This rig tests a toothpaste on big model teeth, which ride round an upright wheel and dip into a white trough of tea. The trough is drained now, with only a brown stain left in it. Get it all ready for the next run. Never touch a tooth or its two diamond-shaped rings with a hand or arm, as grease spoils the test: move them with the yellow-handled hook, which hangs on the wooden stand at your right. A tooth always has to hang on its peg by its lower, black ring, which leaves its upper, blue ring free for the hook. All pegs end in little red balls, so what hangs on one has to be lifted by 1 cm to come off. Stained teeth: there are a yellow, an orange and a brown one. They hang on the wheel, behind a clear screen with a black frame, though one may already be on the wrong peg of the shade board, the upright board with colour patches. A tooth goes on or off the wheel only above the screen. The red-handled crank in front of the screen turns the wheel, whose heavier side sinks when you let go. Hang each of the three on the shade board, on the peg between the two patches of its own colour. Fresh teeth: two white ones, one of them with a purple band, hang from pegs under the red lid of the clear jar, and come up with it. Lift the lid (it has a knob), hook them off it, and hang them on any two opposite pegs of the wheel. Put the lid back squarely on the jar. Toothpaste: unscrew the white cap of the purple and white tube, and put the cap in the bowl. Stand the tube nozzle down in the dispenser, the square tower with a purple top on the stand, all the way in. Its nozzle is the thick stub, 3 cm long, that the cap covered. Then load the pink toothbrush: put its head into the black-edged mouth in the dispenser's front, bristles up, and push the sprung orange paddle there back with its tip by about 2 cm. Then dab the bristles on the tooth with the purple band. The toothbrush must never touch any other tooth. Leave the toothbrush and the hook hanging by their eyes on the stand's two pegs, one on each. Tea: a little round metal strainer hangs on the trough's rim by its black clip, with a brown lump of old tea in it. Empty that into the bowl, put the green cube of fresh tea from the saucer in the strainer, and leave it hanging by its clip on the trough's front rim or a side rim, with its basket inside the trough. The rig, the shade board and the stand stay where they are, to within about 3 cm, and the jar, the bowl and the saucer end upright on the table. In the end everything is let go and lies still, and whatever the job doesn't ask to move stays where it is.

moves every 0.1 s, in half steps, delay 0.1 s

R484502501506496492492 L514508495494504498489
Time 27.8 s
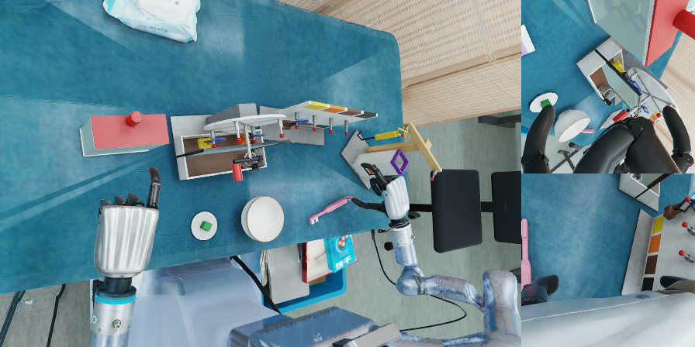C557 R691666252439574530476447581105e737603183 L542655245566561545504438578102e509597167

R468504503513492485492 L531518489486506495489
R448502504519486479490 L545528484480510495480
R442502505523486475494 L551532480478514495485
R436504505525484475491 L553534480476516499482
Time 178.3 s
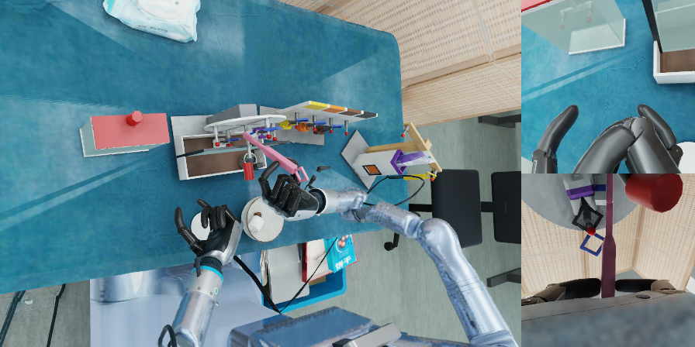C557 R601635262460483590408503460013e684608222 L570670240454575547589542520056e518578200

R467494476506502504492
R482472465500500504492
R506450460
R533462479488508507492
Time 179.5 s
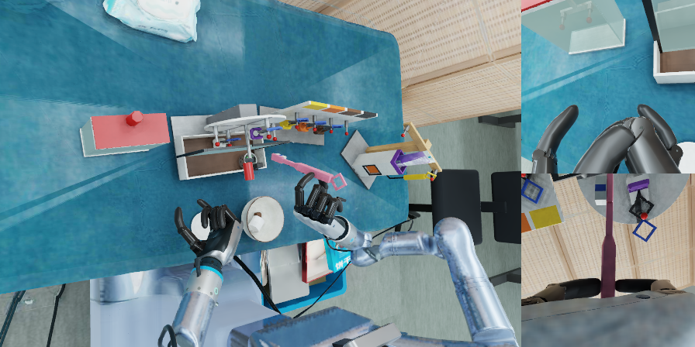C557 R621633257487506599404476489013e701608218 L570670240454575547589542520056e518578200

R565518515478526503492
R563520515478528503492
R563520517480528501492
R563518517482528499492
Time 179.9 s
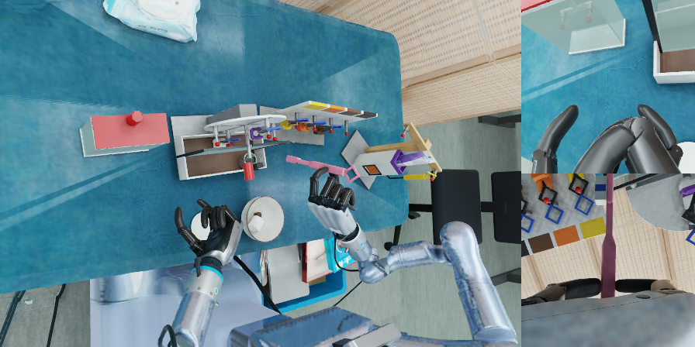C557 R634637260506522597404473512013e708609215 L570670240454575547589542520056e518578200

R563518517484530499492
R561520517484530499492
R563520517484530499492
R563518517486530499492
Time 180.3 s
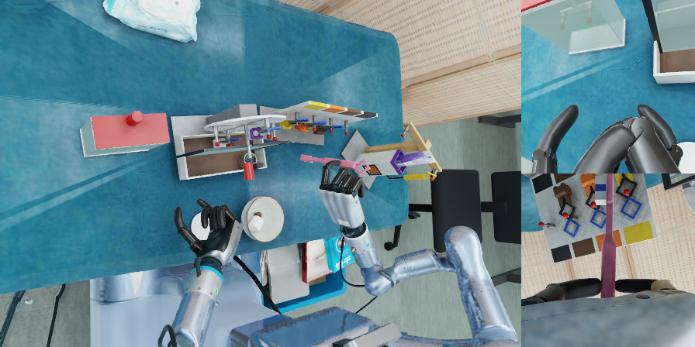C557 R647641263526533591409477535013e713610211 L570670240454575547589542520056e518578200

R563518517486530499492
R563518517488530497492
R563518517488532497492
R563520517488532497492
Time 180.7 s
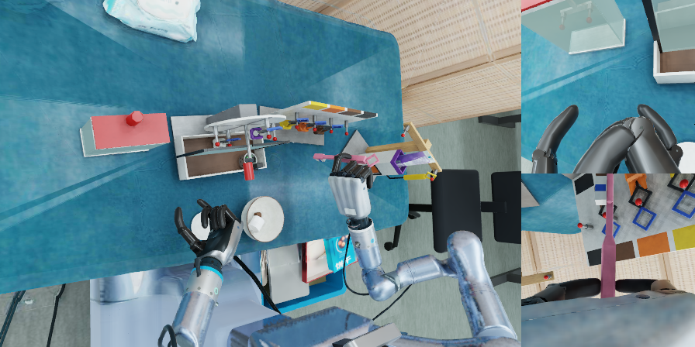C557 R661645267546540580419483555013e716612207 L570670240454575547589542520056e518578200

R559520517490530500492
R561518515492532498492
R561518515492532498492
R563520515492532500492
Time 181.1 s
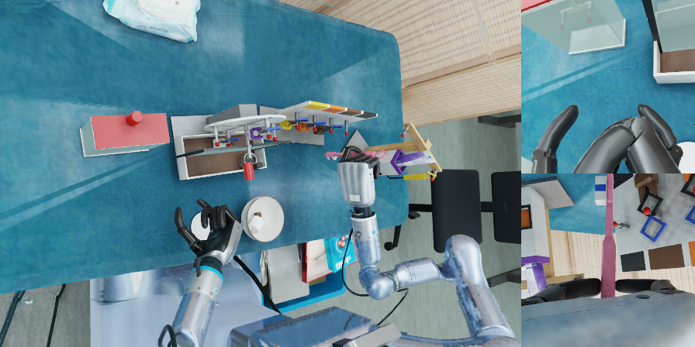C557 R674649270563543564433489573013e716615204 L570670240454575547589542520056e518578200

R563518517492532498492
R563518515492532498492
R561518515494532498492
R563520515496532498492
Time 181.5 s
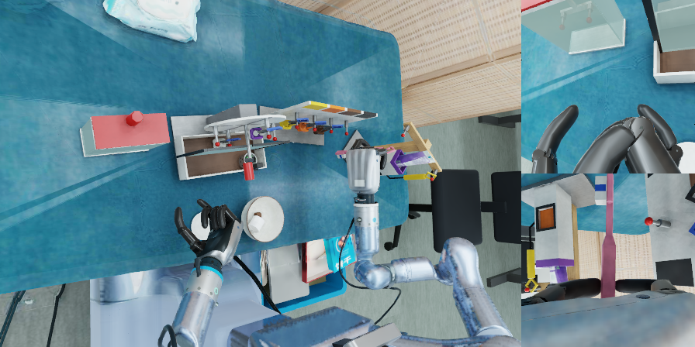C557 R687653273577545546452494587013e715618202 L570670240454575547589542520056e518578200

R563520515496532498492
R563518515494532498492
R557516515496530498492
R532510509498518498492
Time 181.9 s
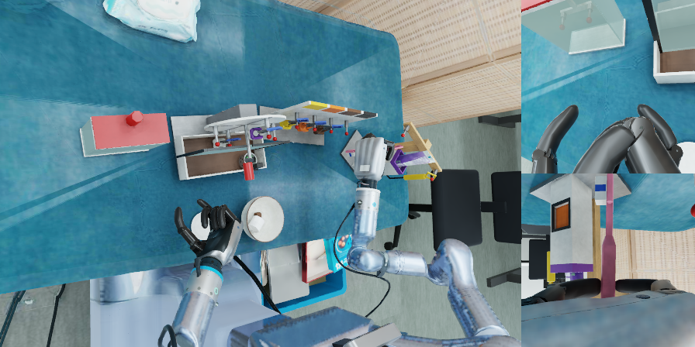C557 R701657276586544525473498596013e712620202 L570670240454575547589542520056e518578200

R524510509498514498492
R528510511498516500492
R528510509496516500492
R520508507496512500492
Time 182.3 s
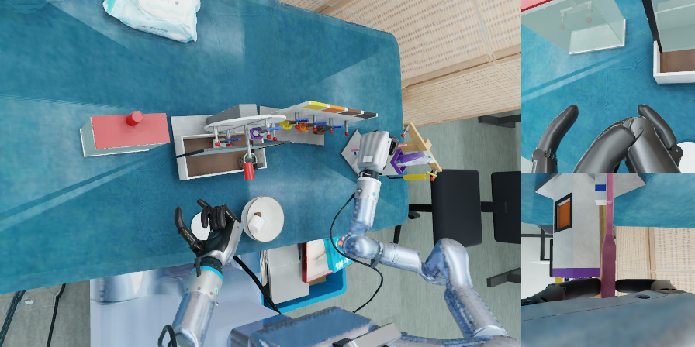C557 R708659278589543513486499599013e709622202 L570670240454575547589542520056e518578200

R510504506
R508504506500504500492e491494516
R508504506500506498492e489492518
R512500505498506498492
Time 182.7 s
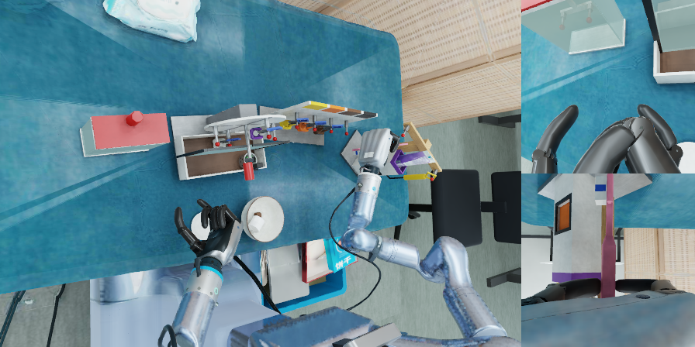C557 R711660278590544508491501600013e707622204 L570670240454575547589542520056e518578200

R510504504498506500492
R512502507500506500492
R508504506500506500492
R502504504
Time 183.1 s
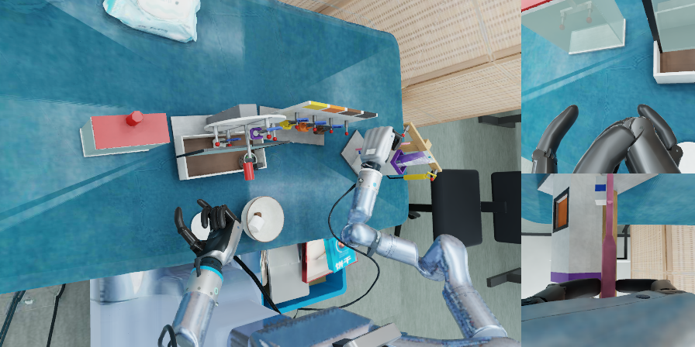C557 R714660279590542503496501600013e706621205 L570670240454575547589542520056e518578200

R498502502
hold
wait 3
R497500514
R497500524
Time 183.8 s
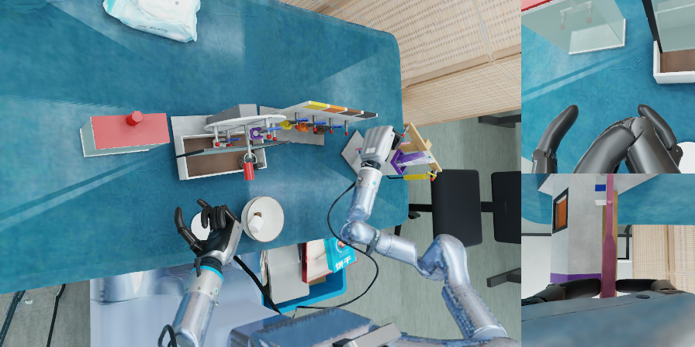C557 R714661280590543502497501600013e705621205 L570670240454575547589542520056e518578200

R495500522
R497500516
R499502516
R501500516
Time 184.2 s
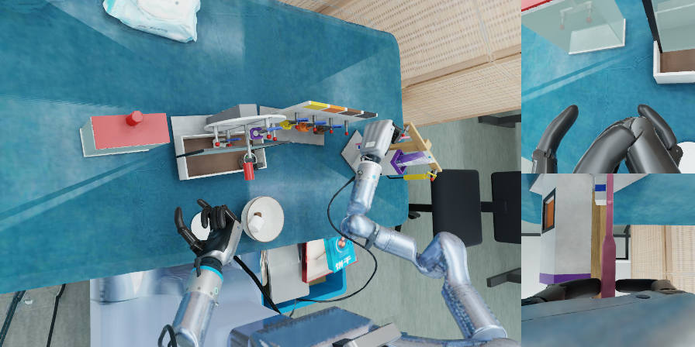C557 R714661284590543502497501600013e704621207 L570670240454575547589542520056e518578200

R499500514
R502504510e493492514
R506508508e493492512
R506504506
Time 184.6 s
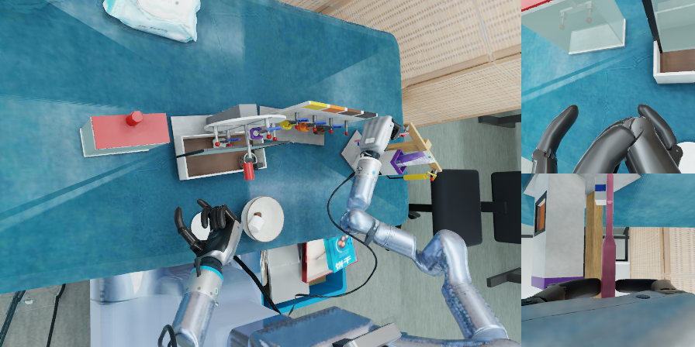C557 R714662286590543502497501600013e703620208 L570670240454575547589542520056e518578200

R504502502
hold
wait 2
R500502500500500500526
R500502500500500500526
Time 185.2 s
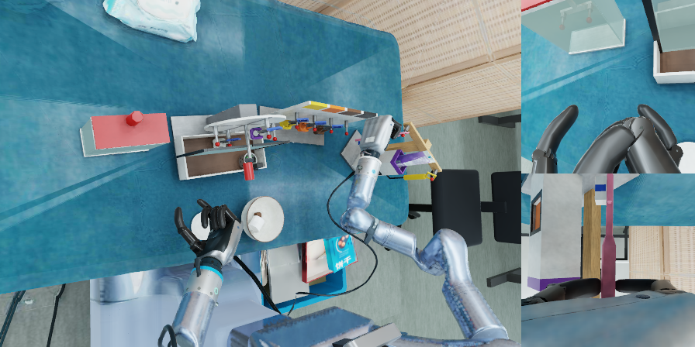C557 R715662287590543502497501600014e703620209 L570670240454575547589542520056e518578200

R500500500498500500517
R498500500500500500505
hold
hold
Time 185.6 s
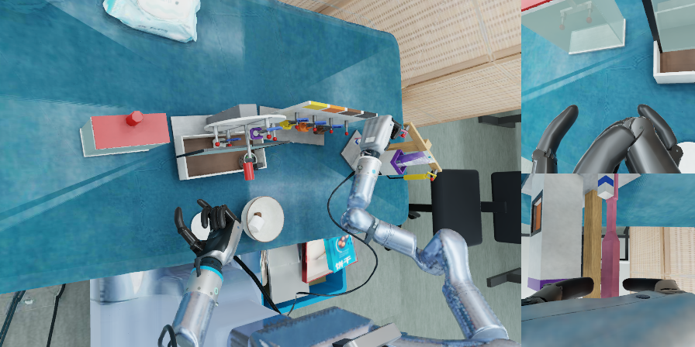C557 R715662286590543502498501600030e703619209 L570670240454575547589542520056e518578200

hold
R484486499500484500500
R472474497500468500500
R468464489500472498508
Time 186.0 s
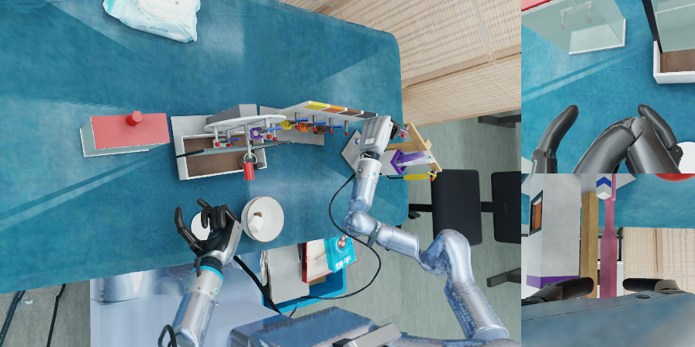C557 R712660287590544509489501599030e706618209 L570670240454575547589542520056e518578200

R463460484500480498508
R459462486500488500511
R469466485500496500509
R480482491500498500506
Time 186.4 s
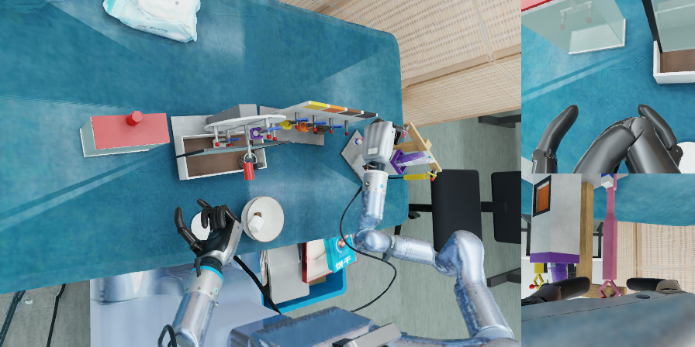C557 R705653284588543521477502597038e712614208 L570670240454575547589542520056e518578200

R494494498
hold
hold
hold
